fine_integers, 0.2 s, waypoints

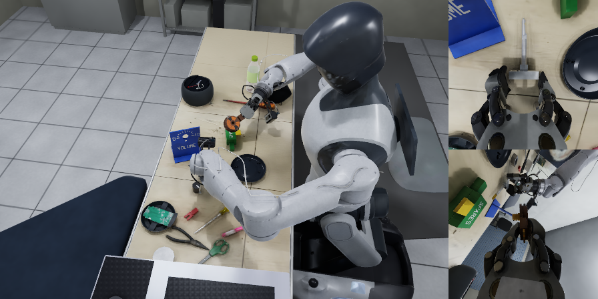R 352 -184 151, 42 89 -19, -37 35 86, 15. L 462 19 27, 6 -56 -82, -99 -11 0, 60. Camera 291 835 1122, 9 -64 -76, -99 -15 1
35229,-18432,15060,-698,20545,15174,1522,46195,1937,2692,19876,-17878,6177,6023

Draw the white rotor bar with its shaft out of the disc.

35208,-18414,15061,-690,20539,15181,0,46188,1943,2051,19865,-17929,6133,2012
